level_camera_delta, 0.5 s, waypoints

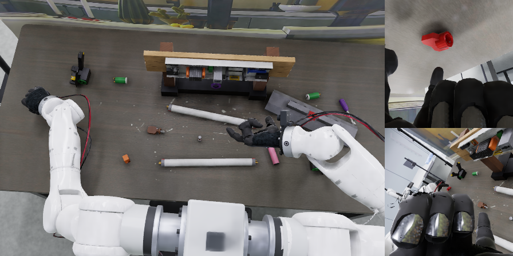R 165 937 384, -16 42 89, 93 -23 27, 91, tips -53 -97 202, -43 -216 199, 2 -128 109, 15 -127 98, 24 -125 89. L -523 1196 534, 8 91 41, -98 -1 21, 49, tips -27 128 197, -16 185 192, -18 123 105, -6 123 93, 0 126 80. Camera 1253, 1 94 34, 100 -1 0

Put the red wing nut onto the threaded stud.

R500500500500500500500t500500500 L468500500507494499502t501500500i501499500r500500500
